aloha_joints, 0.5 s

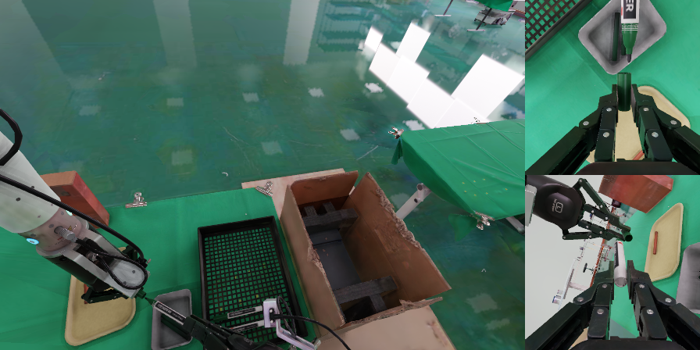R joints 20 -59 -45 57 -6 -55 -3, 321 28 209, 58 81 -9, 26 -28 -92, 13. L joints -109 73 97 -42 77 81 14, 414 158 186, -11 -14 -98, -81 59 0, 14. Camera 221 -57 778, 63 -18 -75, -19 -98 7
[-1.896, 1.280, 1.693, -0.736, 1.336, 1.422, 0.242, 0.14, 0.350, -1.022, -0.791, 0.994, -0.106, -0.966, -0.044, 0.14]

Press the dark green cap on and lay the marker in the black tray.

[-1.933, 1.269, 1.689, -0.787, 1.326, 1.448, 0.199, 0.00, 0.347, -1.020, -0.787, 0.995, -0.103, -0.966, -0.048, 0.00]
